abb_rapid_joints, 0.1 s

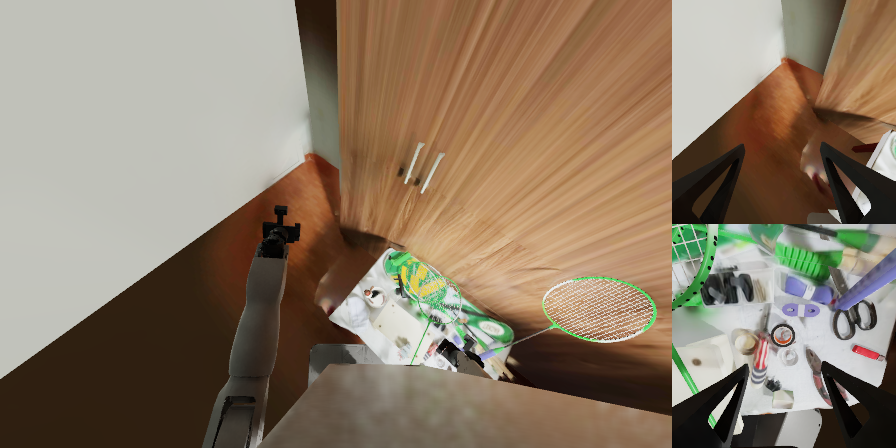R joints 26 -6 -13 66 -42 -29 -17, 143 -407 103, 12 -13 -98, -70 -71 1, 89. L joints -7 9 0 -97 0 41 -1, 585 291 470, 76 9 -64, -1 -99 -15, 89. Torso joints -100. Base. Camera 163 62 1208, 50 3 -86, 1 -100 -3
T_ROB_R: MoveAbsJ [26.4,-6.2,-13.2,65.9,-42.3,-29.1,-17.3], vmax, fine, tool0;
T_ROB_R: g_MoveTo 89.4;
T_ROB_L: MoveAbsJ [-6.8,8.7,0.0,-97.2,0.4,41.0,-0.6], vmax, fine, tool0;
T_ROB_L: g_MoveTo 89.1;
Set_torso [-100.0];
Set_base [0.0,0.0,0.0];

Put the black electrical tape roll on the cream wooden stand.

Set_base [9.8,-1.8,0.7];
